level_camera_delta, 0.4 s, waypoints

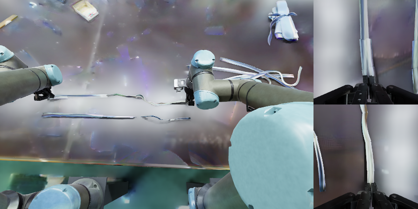R 162 742 363, 0 100 -1, 3 1 100, 4. L -554 742 389, 0 100 0, -4 0 -100, 4. Camera 765, 0 91 42, 100 0 0

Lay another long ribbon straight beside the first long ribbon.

R505500500500500500496 L495499500500500500496
